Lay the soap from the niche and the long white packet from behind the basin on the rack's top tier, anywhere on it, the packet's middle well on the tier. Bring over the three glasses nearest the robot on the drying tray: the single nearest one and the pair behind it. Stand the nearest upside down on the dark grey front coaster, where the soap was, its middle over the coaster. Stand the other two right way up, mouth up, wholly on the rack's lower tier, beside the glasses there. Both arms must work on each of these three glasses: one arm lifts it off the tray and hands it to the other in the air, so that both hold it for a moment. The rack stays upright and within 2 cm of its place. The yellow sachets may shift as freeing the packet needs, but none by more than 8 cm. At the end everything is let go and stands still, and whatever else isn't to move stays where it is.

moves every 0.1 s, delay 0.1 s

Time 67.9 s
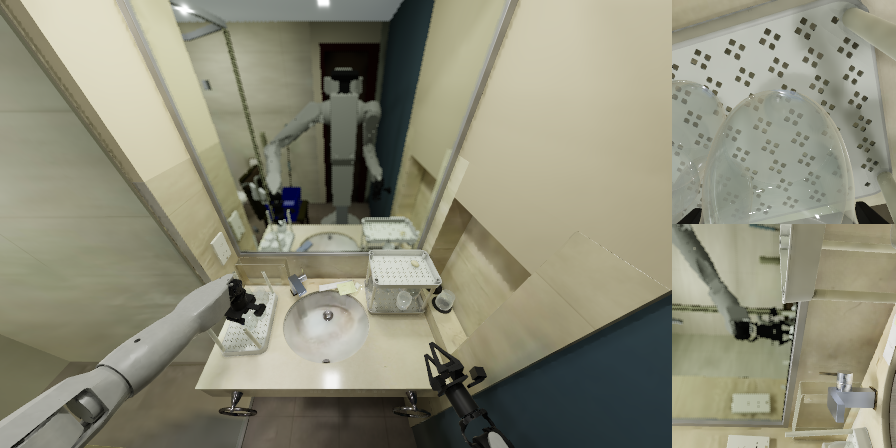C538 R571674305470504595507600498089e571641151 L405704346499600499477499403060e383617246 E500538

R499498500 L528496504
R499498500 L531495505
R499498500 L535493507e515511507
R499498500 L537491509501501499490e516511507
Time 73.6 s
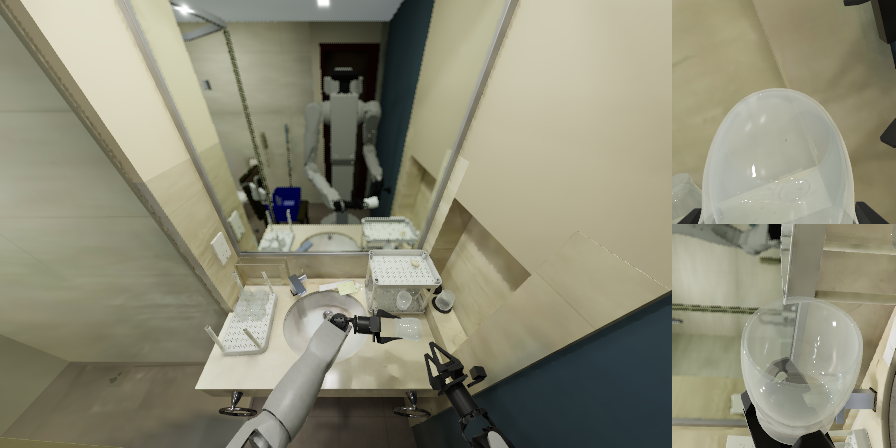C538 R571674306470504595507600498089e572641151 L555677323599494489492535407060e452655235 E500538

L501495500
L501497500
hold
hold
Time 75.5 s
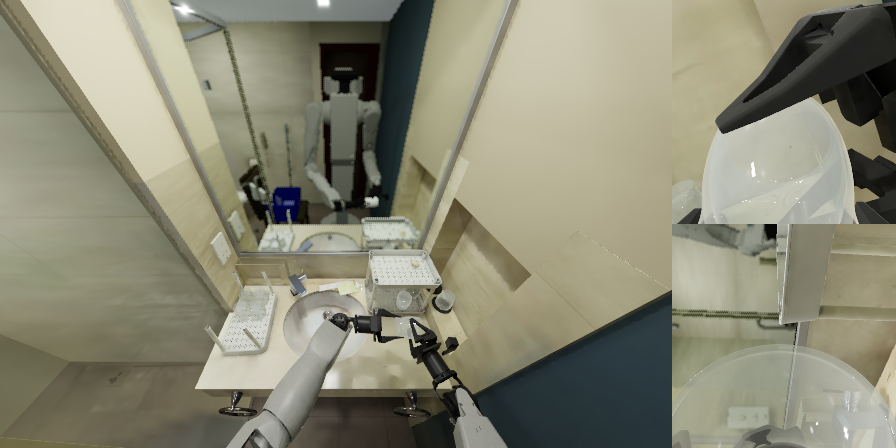C538 R563676326470504595506600498071e570650168 L556676323599492489493536407060e453655235 E500538

R500498500500500500488
R500499500500500500488
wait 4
R500497500 L499499500500500500531
R500495500501500501490 L499499500500500500531
R500496500 L500500500500500500524
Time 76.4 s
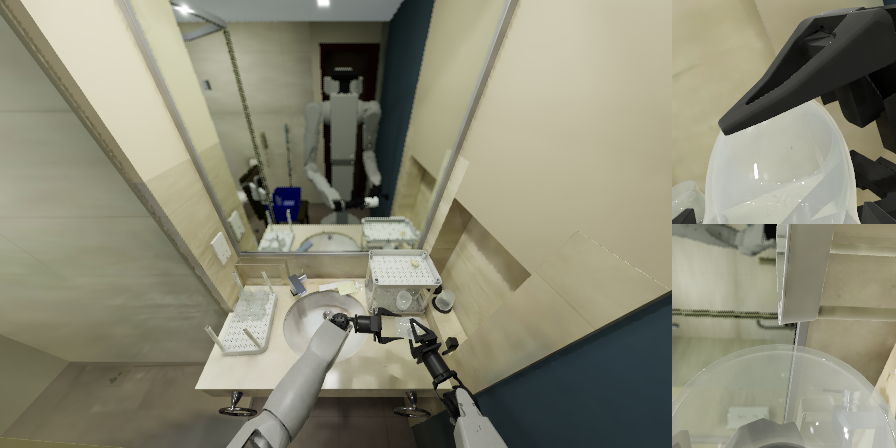C538 R563677326470504595506600497071e570650168 L555675323599492489493536407076e453655235 E500538

R499495501 L501501499500500500505
R512495499501500500490 L486503499
R524494499501499499490 L471505500499500501500
R526495498 L471506501
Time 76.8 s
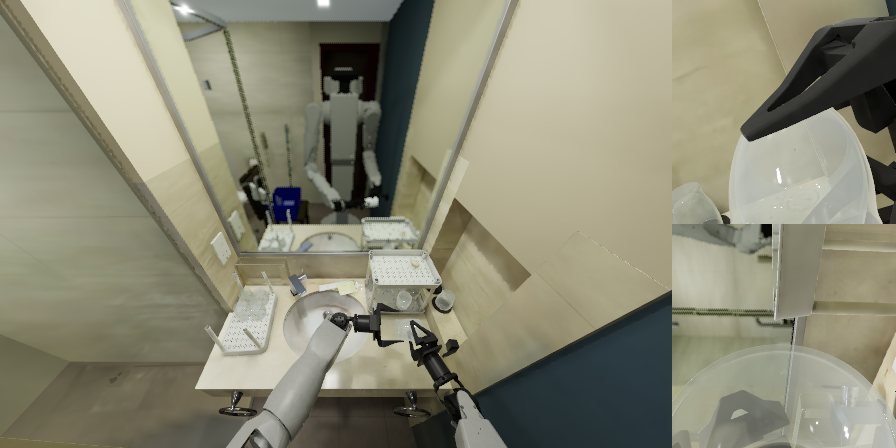C538 R564677324468505595506600497071e571650167 L554674324599490489494536407089e452655235 E500538

R517503495501500492490 L470516506499496509460
R506511492501499487490 L475522506498494516460
R498518488500498482490 L476523504498493518473
R497520487500498481490 L474521506499493517494e482498489
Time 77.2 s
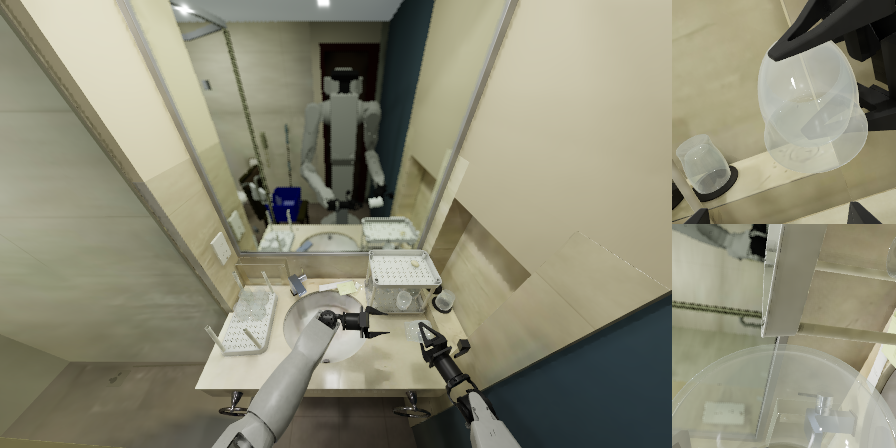C538 R571679323468507595519598499071e577649166 L544679327600504496495534406050e444655234 E500538

R498520487500498481490 L474521506498493517500e483498490
R498520488500498481490 L475520507498493517500
R497519489501498481490 L475520506499494517500
R498517490501498481490 L475521506499494517500
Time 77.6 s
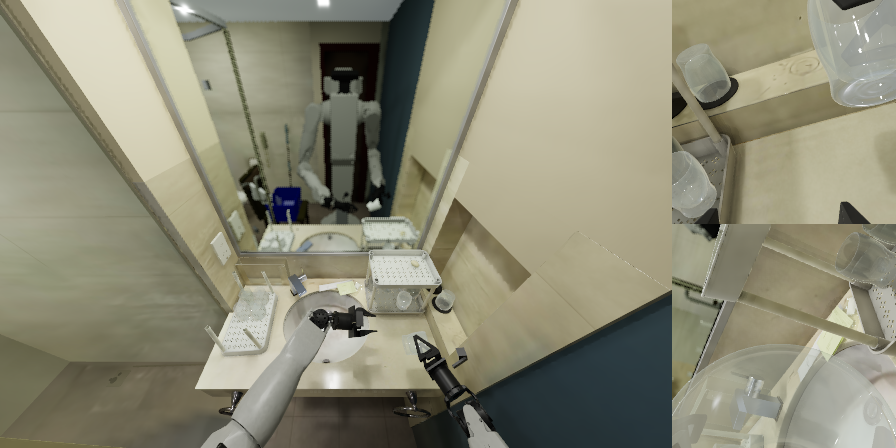C538 R570689317469517593545589499071e582647163 L534687331596528505496531405048e437654231 E500538

R498518489501498481490 L476520506498493518500
R498518488500498481490 L476520507498493518500
R498520488500498481490 L476517509499493517500
R498519488501498481490 L474517511500493517500
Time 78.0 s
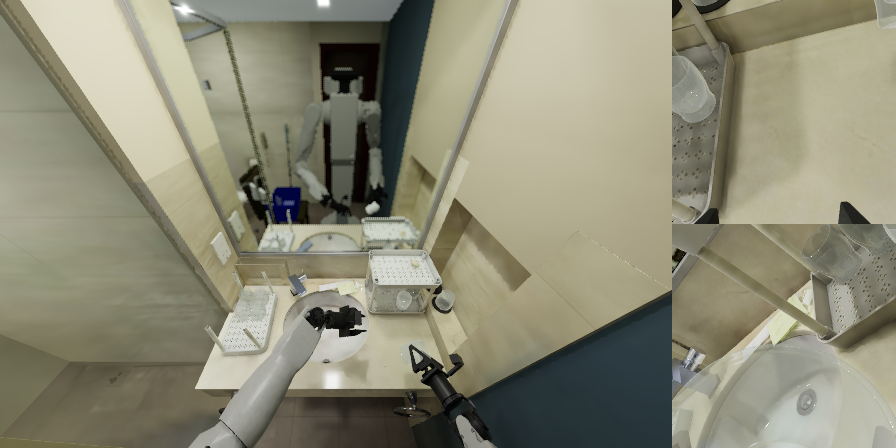C538 R568698312472526592570571501071e586645160 L524697335583553514498528404048e431653231 E500538

R499518489501499481490 L474517510500494517500
R499518489501499481490 L475517509499494517500
R499518489501499481490 L475516511499493517500
R499518489500498481490 L475516512499493517500
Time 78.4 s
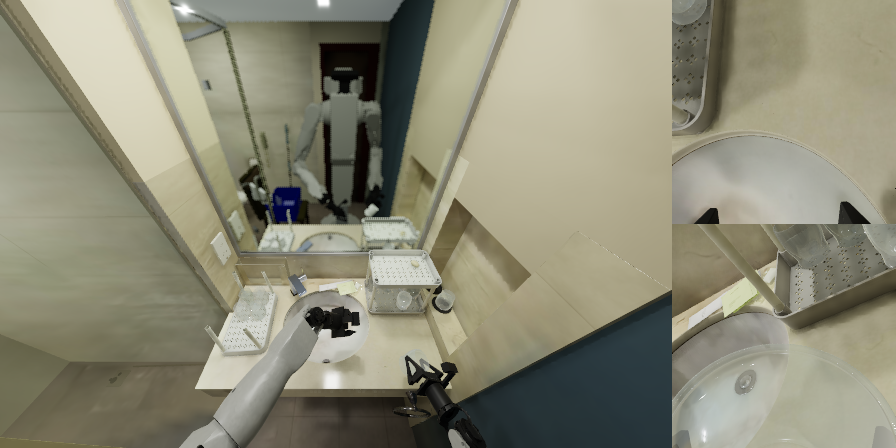C538 R567706308476532592585553503071e588644159 L515704337569570519500526403048e428652232 E500538

R499518490500499481490 L474518511499493517500
R499518490501499480490e497498498 L473519510499493517500
R499518490501499481490e495499498 L473519510499493518500
R499517490501499482490 L473519509499493517500
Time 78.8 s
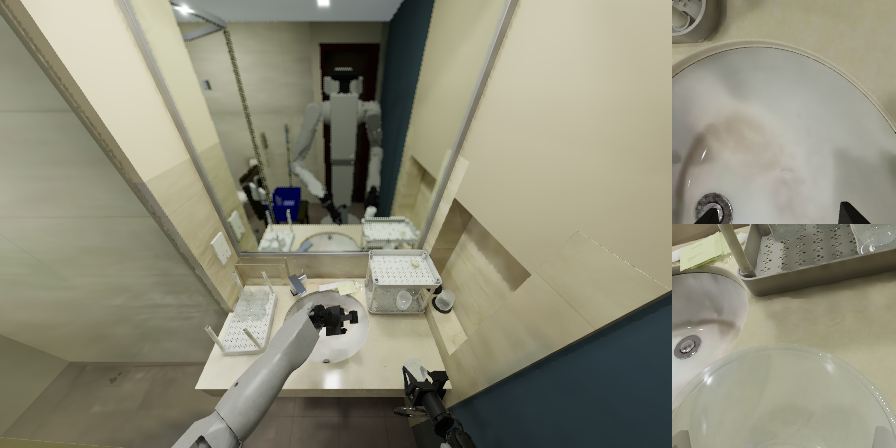C538 R567714303483538591596527506071e589643158 L506711342548585524504526403048e427650235 E500538

R498509494501499489490 L484511507499496510500
R498507495501499490490 L486509507499496509500
R499507495502499488490 L485511506499495511500
R501509495502500487490 L486512505499496511500
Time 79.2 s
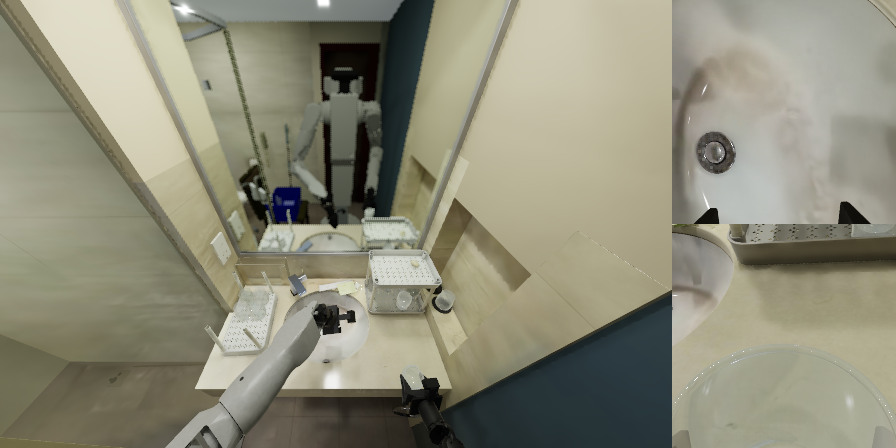C538 R566720300488541591599509509071e589643158 L498716345531591526506526404048e426650238 E500538

R499504497501500494490 L488509505499497509500
R499497502 L490506505499497507500
R501494504 L492504504499497505500
R502494504 L494505503499498505500
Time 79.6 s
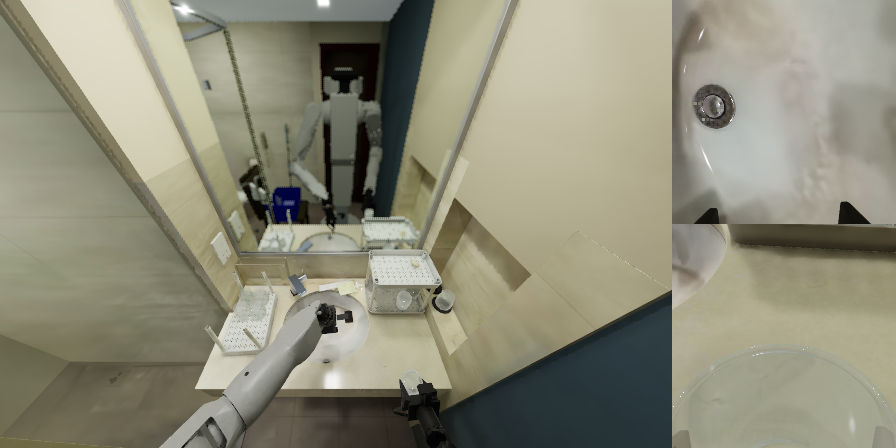C538 R565723297490542590599501510071e588643158 L493720346518595527508526404048e427649241 E500538

R502494504 L495506501499499505500
R502494504 L495505501500499504500e507501501
R501495503 L494504502500498504500e507501500
R501496502 L498504500499498502500
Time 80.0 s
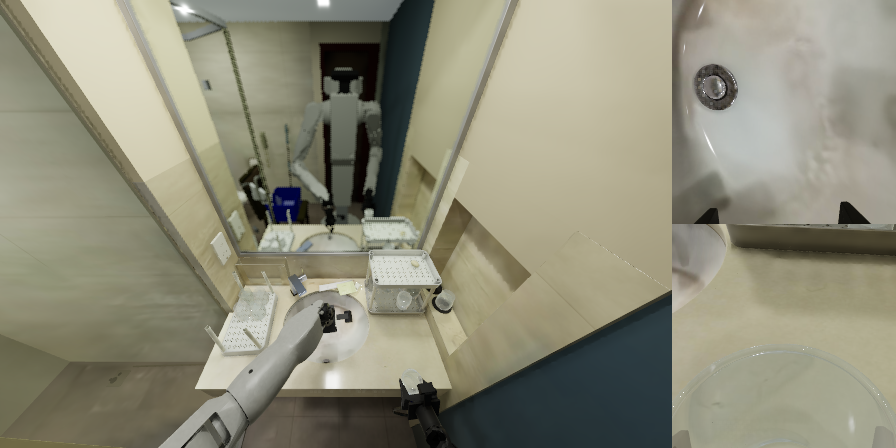C538 R565722298490541591599501510071e588643158 L490721349511595528509527404048e428649242 E500538

R501497501 L500503498
R501498501 L500502497
L500501498
L500501498
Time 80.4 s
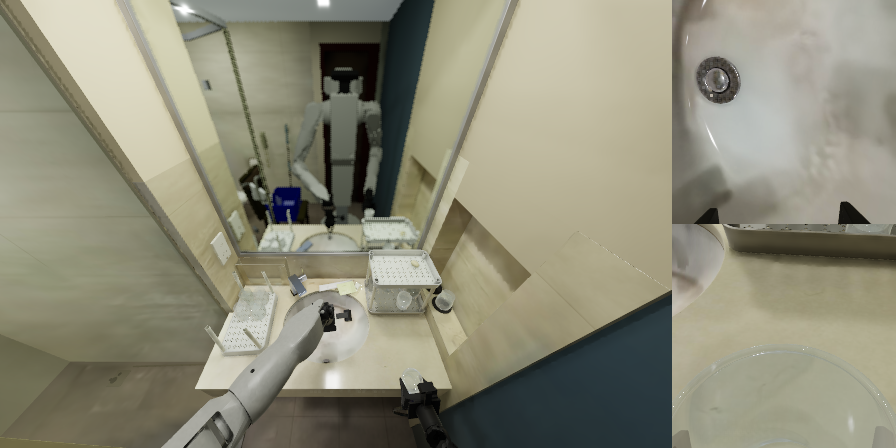C538 R565722298491541591600501510071e588643158 L490722348510596527509526404048e429649243 E500538

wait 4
B505499500
B510499500
B515500500
B518500500
B519500500
B520500500
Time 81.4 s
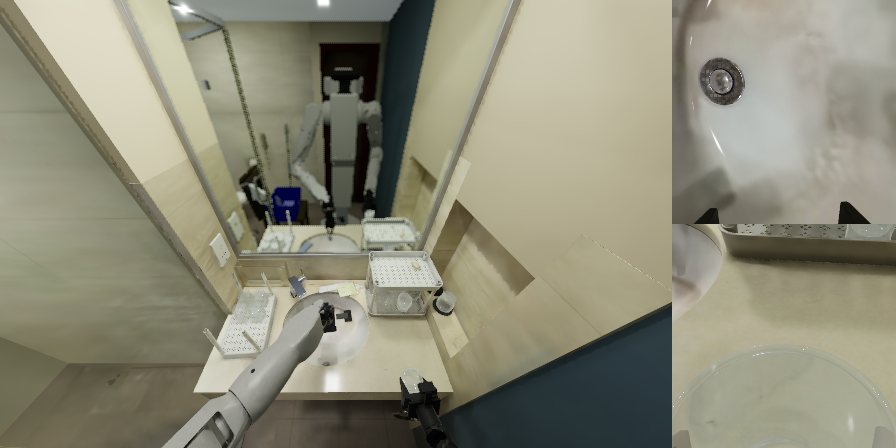C538 R569719302490541591599501510071e593640162 L493720351510596527510526404048e433646245 E500538

B520500500
B520501500
B519501500
B519501500
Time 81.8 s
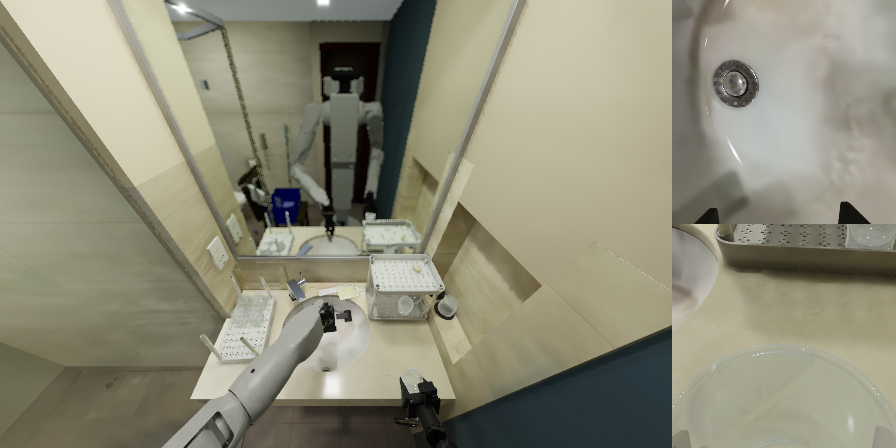C538 R569721302490541591599501511071e593642162 L493722351510596527510526404048e433648245 E500538

B519501500
B519502500
B520502500
B519502501
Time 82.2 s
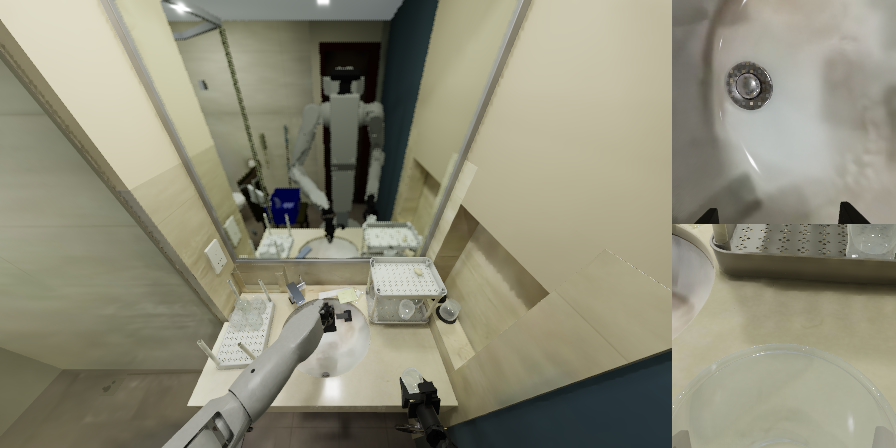C538 R566719302491541591600501509071e589640162 L491720352510596526509526404048e430646247 E500538

B519502500
B519502500
B519502500
B520501500
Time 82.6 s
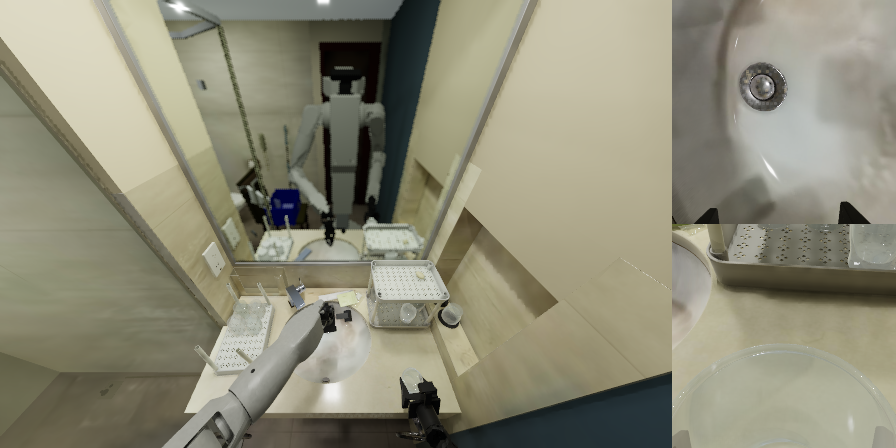C538 R564723299490541591599501510071e589644159 L488724348510596527510526404048e429650242 E500538

B520501500
B520501500
B519502500
B519502500
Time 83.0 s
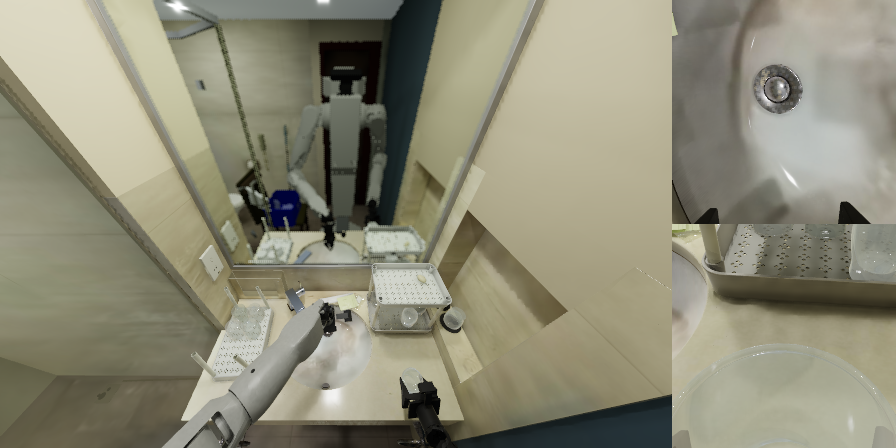C538 R568724298490541591599501510071e592645157 L492724347510596527510526404048e432651241 E500538

B519502500
B519502500
B520502500
B520502500
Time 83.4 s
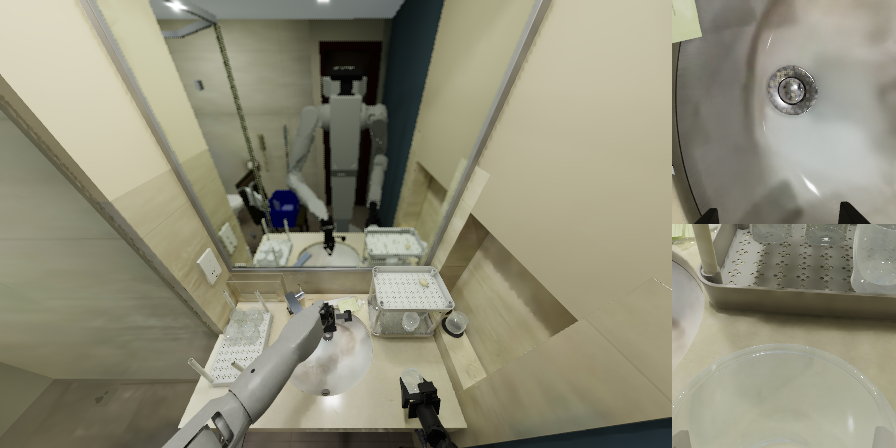C538 R569724299491541591600501510071e592645159 L493724348510596527509526404048e433651243 E500538

B520502500
B519501501
B519501500
B519501500
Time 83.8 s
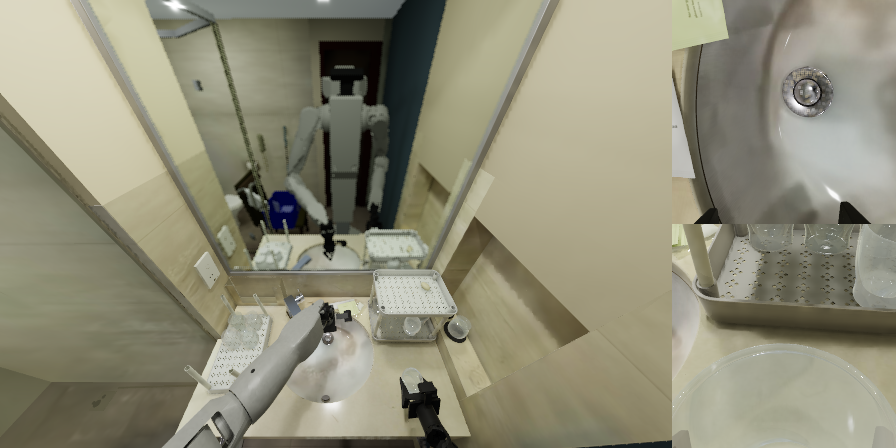C538 R567724300491541591600501509071e590645159 L492725350510596527509526404048e431651244 E500538

B519502500
B519502500
B519502500
B520502500
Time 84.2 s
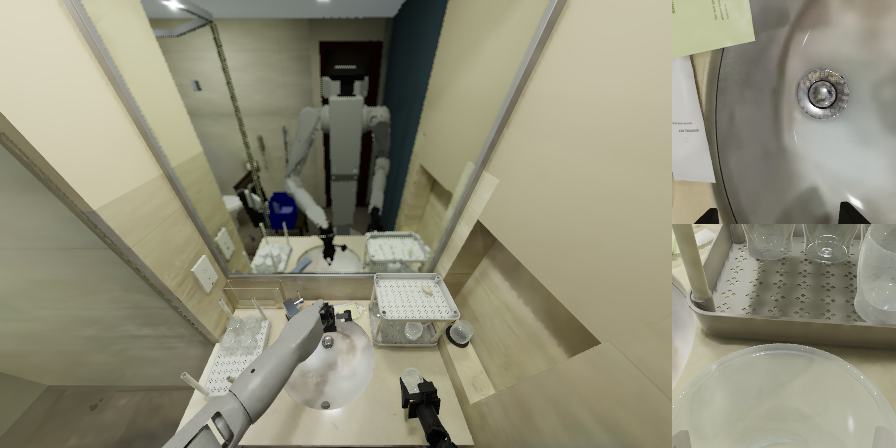C538 R566721302491541591600501509071e589642161 L491721352510596526509526404048e430648247 E500538

B520502500
B520502500
B520502500
B519502500
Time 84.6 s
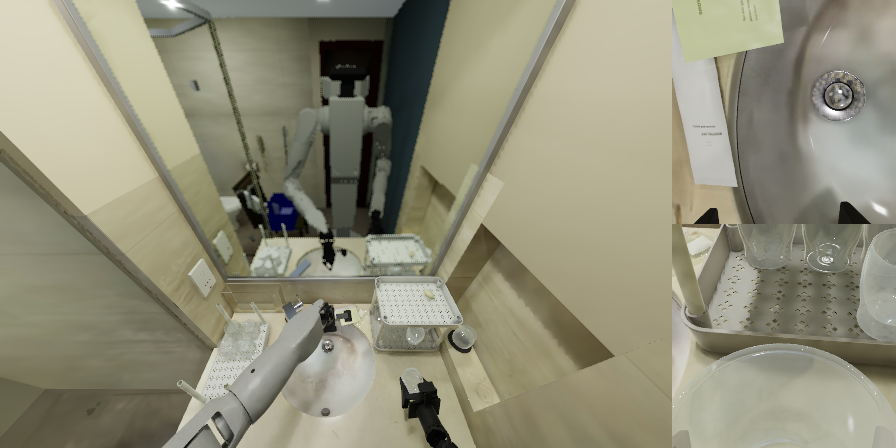C538 R567720303491541591600501510071e590641162 L492721353510596527509526404048e431647247 E500538

B519502500
B519501500
B519501500
B519501500
